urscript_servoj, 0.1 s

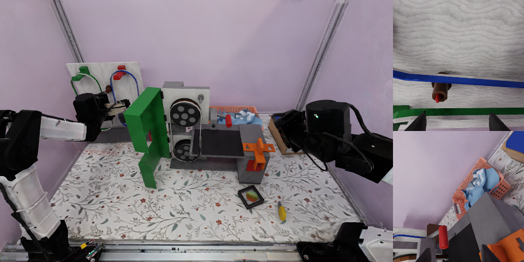R joints 45 55 51 -20 30 71, 285 -244 295, 93 18 -31, -17 -56 -81, 49. L joints -2 105 59 40 -10 87, 542 405 227, 99 11 -7, -6 -5 -100, 66. Camera -174 6 647, 77 1 -64, 0 -100 -1
servoj([0.7870, 0.9596, 0.8908, -0.3403, 0.5272, 1.2384]) # right
rq_move(122) # right
servoj([-0.0306, 1.8319, 1.0364, 0.7063, -0.1773, 1.5173]) # left
rq_move(77) # left

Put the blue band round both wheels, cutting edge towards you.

servoj([-0.0779, 1.7617, 1.0004, 0.7073, -0.2403, 1.2895]) # left
rq_move(89) # left
